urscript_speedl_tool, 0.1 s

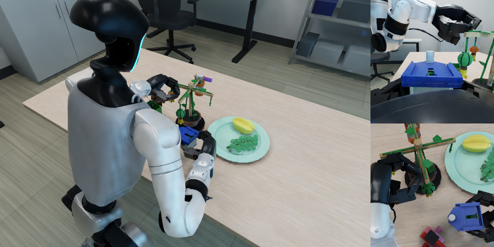R 4 577 543, -77 -3 63, 63 -2 77, 47, tips -36 55 134, -38 110 127, -59 42 53. L -30 502 678, 89 34 -32, 37 -10 92, 0, tips 22 82 114, 22 89 117, 54 44 49. Camera 694, 0 68 73, 100 0 0

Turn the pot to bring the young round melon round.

speedl(in_tool([0.000, 0.000, 0.000, 0.00, 0.00, 0.00]), a=5) # right
rq_move(255) # right
set_thumb([0.000, 0.000, 0.000]) # right
set_index([0.000, 0.000, 0.000]) # right
set_middle([0.000, 0.000, 0.000]) # right
speedl(in_tool([-0.038, 0.001, -0.019, 0.05, 0.02, 0.03]), a=5) # left
rq_move(255) # left
set_thumb([0.000, 0.000, 0.000]) # left
set_index([0.000, 0.000, 0.000]) # left
set_middle([0.000, 0.000, 0.000]) # left
